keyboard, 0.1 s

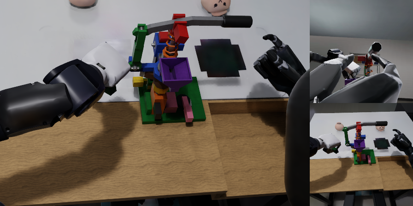R 313 536 511, -78 -61 -10, -8 -6 100, 30, tips -4 95 168, -4 143 186, -16 93 120, -33 96 122, -55 97 120. L -19 624 441, -23 96 15, 62 3 78, 17, tips 0 114 157, 0 156 167, 8 104 106, 27 105 107, 46 109 110. Camera 849, 11 83 54, 99 -13 0

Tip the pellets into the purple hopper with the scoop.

R> z5 L> a9 f13 q1 j1 x17
